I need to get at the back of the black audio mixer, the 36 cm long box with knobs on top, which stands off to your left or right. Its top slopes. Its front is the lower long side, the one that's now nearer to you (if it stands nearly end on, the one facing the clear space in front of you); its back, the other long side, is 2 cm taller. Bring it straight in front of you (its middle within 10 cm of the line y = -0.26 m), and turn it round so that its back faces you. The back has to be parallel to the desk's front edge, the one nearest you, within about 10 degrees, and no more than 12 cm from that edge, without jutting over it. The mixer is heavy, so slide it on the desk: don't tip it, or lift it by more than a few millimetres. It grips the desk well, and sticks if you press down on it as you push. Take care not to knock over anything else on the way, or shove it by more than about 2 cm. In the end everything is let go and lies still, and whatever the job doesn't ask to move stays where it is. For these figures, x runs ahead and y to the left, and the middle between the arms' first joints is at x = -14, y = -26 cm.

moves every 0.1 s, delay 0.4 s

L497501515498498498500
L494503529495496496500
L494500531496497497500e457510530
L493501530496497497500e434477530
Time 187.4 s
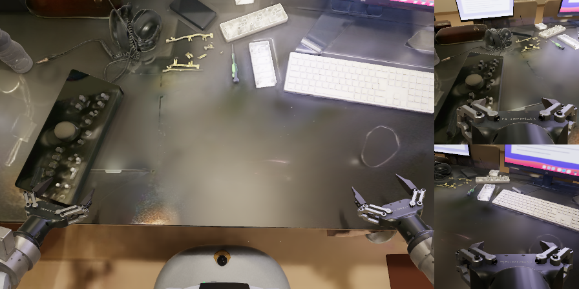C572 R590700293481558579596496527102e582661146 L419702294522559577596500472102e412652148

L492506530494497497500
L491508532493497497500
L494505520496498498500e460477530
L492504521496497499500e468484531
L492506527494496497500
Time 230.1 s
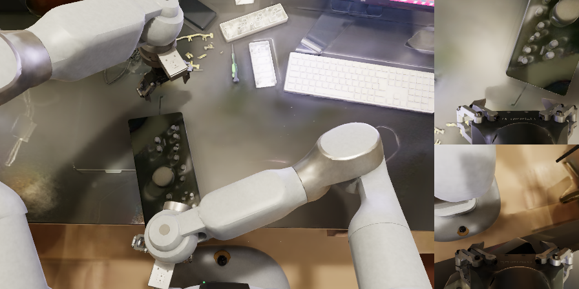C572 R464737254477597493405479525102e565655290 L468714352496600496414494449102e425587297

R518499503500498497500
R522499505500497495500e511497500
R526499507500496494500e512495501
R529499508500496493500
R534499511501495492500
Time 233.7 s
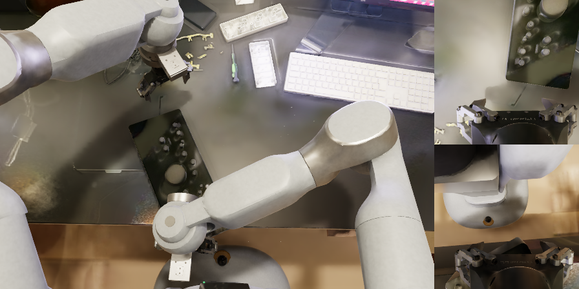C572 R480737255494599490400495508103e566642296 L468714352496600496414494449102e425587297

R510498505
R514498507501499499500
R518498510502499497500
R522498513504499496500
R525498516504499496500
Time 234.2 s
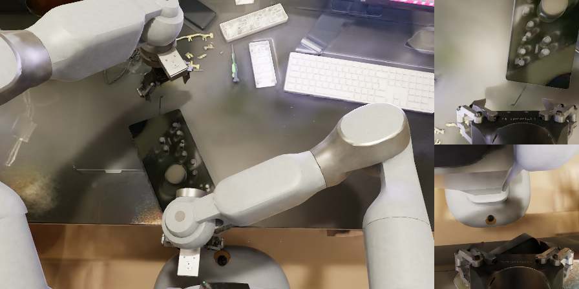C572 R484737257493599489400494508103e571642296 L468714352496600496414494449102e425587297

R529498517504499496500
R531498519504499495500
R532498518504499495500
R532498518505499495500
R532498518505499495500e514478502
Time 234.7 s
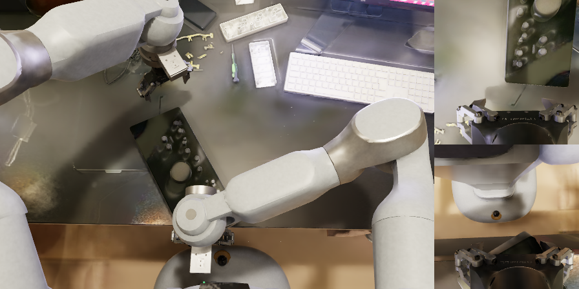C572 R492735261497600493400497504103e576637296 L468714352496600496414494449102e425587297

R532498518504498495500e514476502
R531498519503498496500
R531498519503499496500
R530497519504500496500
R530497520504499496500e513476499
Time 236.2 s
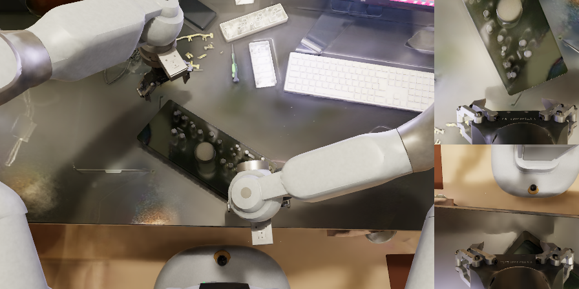C572 R528730283511599507401511494103e597612293 L468714352496600496414494449102e425587297

R510497515503501498500
R509497515503501498500
R508497516503501498500
R508497516503501499500
R508497515503501499500
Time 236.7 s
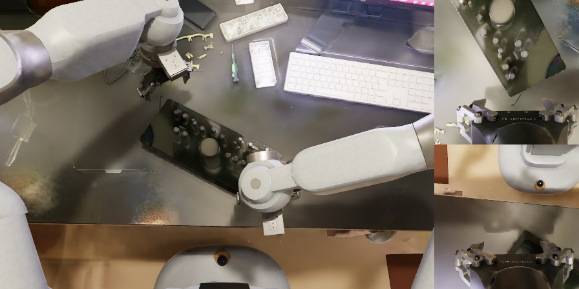C572 R533729287513599509401513493103e599608291 L468714352496600496414494449102e425587297

R508497515503501499500e500489499
R507497515e498489500
R507497515503501498500
R505498513
R504498511
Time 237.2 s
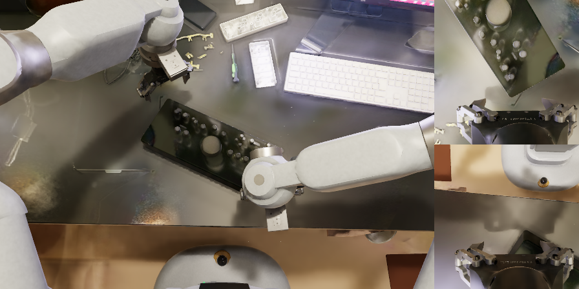C572 R535729289513599509401514493103e600606291 L468714352496600496414494449102e425587297

R504498511
R504499511
R503499511
R503499511
R503499511
R503499511
R503499511
R503499511
R503499511
R503499511
R503499511
R503499511
R502491498 L492507498
R500483486 L484513496500501499500
R499471485 L487522495
R500465491 L495526497499502499500
R501465500 L501525499
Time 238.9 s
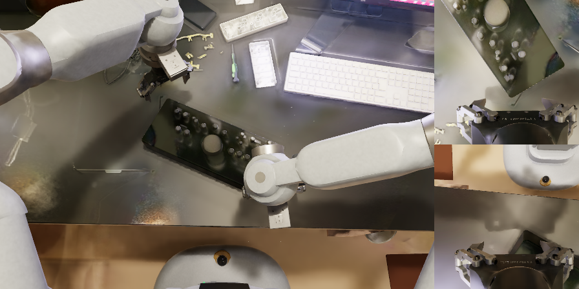C572 R537727290515598511401516494103e600603290 L467714352496600497414495449102e424588297

R511470500 L499524501
R521472500e525471477 L500526501500501499500
R523477500e524472476 L500524500
R527484501 L500524500
R533490499 L501525502
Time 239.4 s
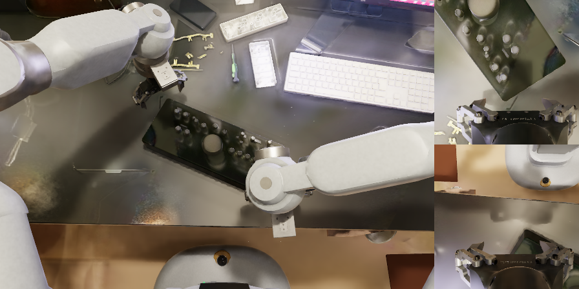C572 R539711286515598512402516494103e606594284 L464727351497600496413496451102e423595298

R533492499 L499525500
R533492499 L498514497
R535492500 L499503494
R533493499 L500499493
R518496499 L498498493
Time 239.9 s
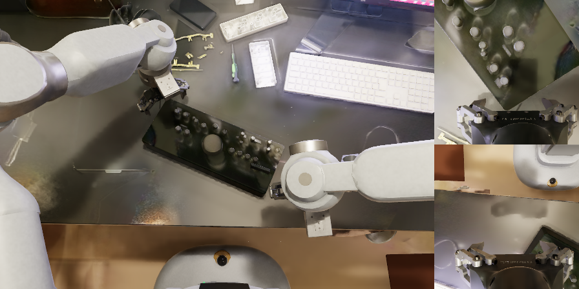C572 R554704286515598512402516493103e620587270 L464739350498600496413496451102e425601300

R505498499 L498499493
Re496490500 L496498492
Re495489501 L495498489
L493498485
L491499482498501500500
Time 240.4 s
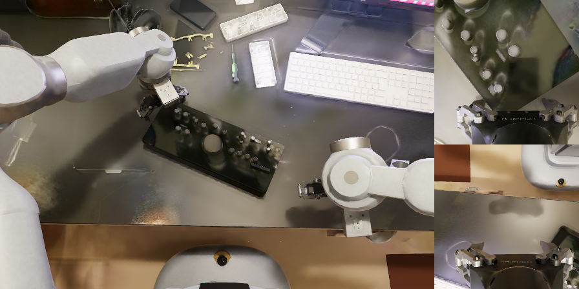C572 R564702286515598512401516494103e630587257 L463740347498600496413496451102e423601299

L489500478497501499500
L488500475496501499500
L487499472496501499500e490488493
Re496492501 L486499470496501500500e490487493
Re496491501 L486498468496501500500
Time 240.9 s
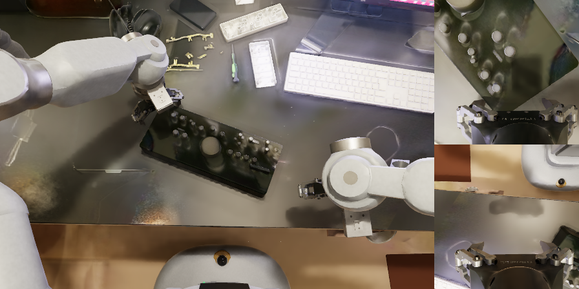C572 R564702286515598512402516494103e629584257 L459738343499600496413497451102e418598297

L488498469496501499500
L488499468495501499500
L489500467495501499500
L494500476496501500500
L495500477496501500500
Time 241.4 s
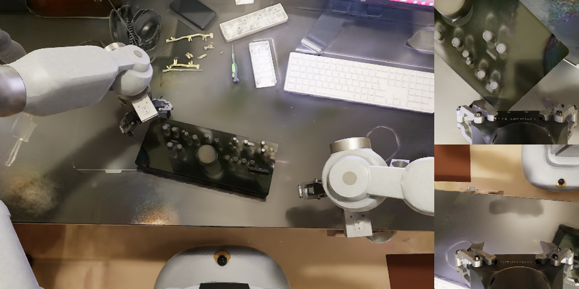C572 R564702286515598512402516494103e628583258 L453736333501600493413497451102e412593294

L495500476497501500500
L495500475497501499500
L497501481497501500500e499495498
L498501484497501500500e502495500
L499501484497501500500
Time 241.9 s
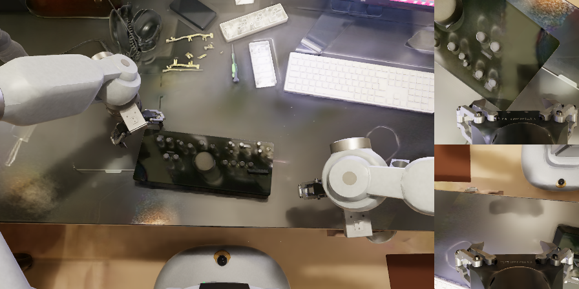C572 R564702286515598512402516494103e628583258 L448735324502599489413497451102e407591290

Re497494500 L499501483497501499500
Re497494500 L499501483497501499500
L499500483497501500500
L499500484497501500500
L500501484497501500500
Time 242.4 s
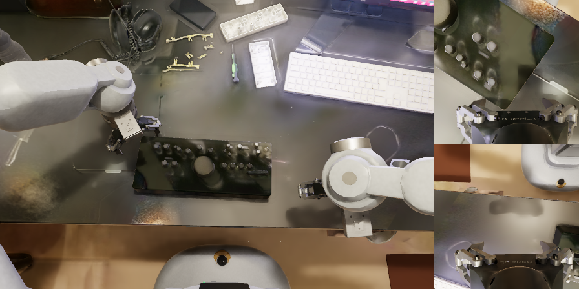C572 R564702286515598512401516494103e627582258 L447734321502599488413496451102e405589289

L500501486
L501501488
L501502489
L501502489
L501502489
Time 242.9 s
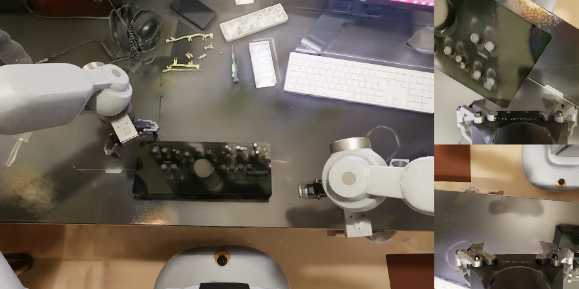C572 R564702286515598512402516494103e627581258 L446734318502599487413496451102e404588288

L501502489
L501502489
L501502489
L501502489
L501502489
L501502489
L501502489
L501502489
L501502489
L498494501
L494486513
L493467516
L494453513
L484455505
L472463500e485475475
L463477499e485483478
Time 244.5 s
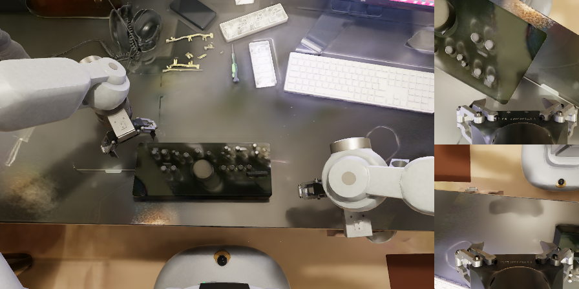C572 R564702286515598512402516494103e627581258 L444728320502599484412494452102e402585286

L466487500
L468494499
L481495501
L485495502
L484495501
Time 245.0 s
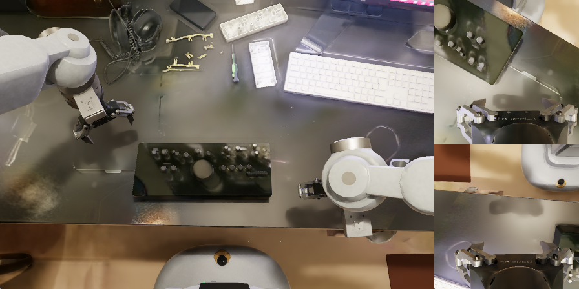C572 R564702286515598512402516494103e627581258 L431712322502599485412495453102e396576277

L482495501
L486496501
L489497501
L491497501
L493497501
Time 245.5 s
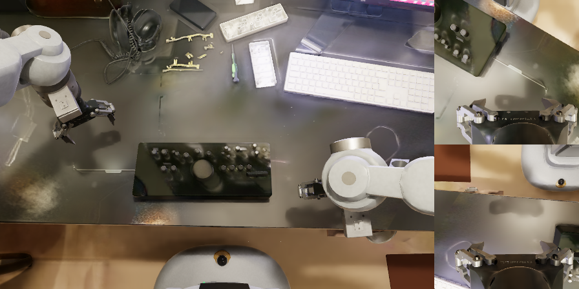C572 R564702286515598512402516494103e627581258 L422710322502599485412495453102e391576272

L493497501
L493498501
L492498501
L494498501e493504494
L496498501e494504496
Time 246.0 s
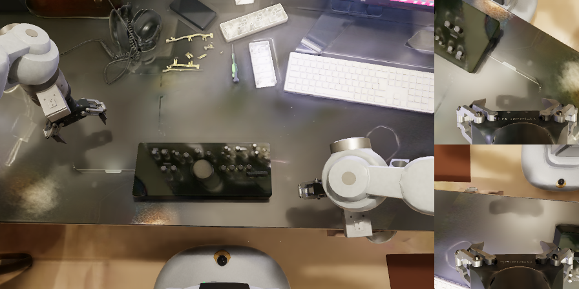C572 R564702286515598512402516494103e627581258 L418709322502599485412495453102e389576270

hold
hold
hold
hold
hold
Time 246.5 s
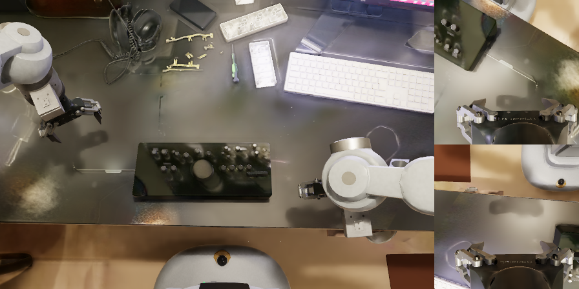C572 R564702286515598512402516494103e627581258 L416709322502599485412495452102e387577268

hold
hold
hold
hold
hold
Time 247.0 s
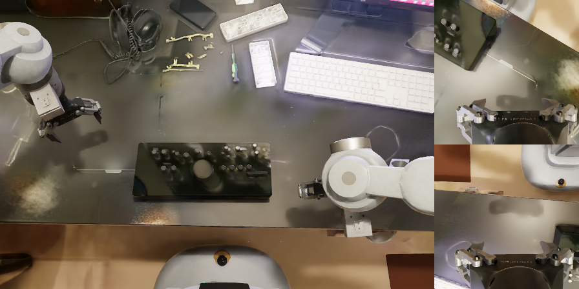C572 R564702286515598512402516494103e627581258 L416709322502599485412495452102e387577268

hold
hold
hold
hold
hold
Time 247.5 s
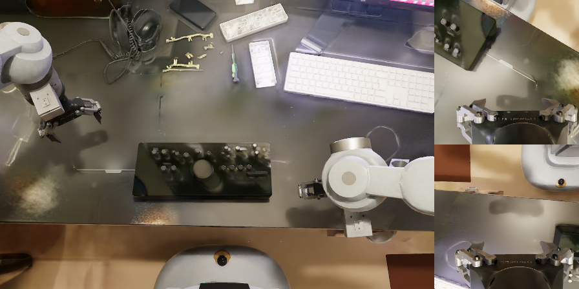C572 R564702286515598512402516494103e627581258 L416709322502599485412495452102e387577268

done
